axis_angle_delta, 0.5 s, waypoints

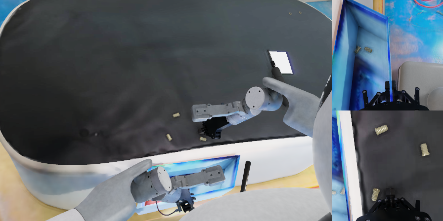R 457 -130 773, 19 36 -91, 97 10 24, 0. L 259 -70 715, 12 -63 -77, -99 -15 -3, 3. Camera 1 204 1522, 57 -24 -79, -13 -97 19

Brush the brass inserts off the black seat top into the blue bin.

right position: -2.1 -0.2 -0.6; gripper: 0.0
left position: 0.0 0.2 0.0; rotation: -0.32 0.12 0.94 0.1; gripper: 0.0
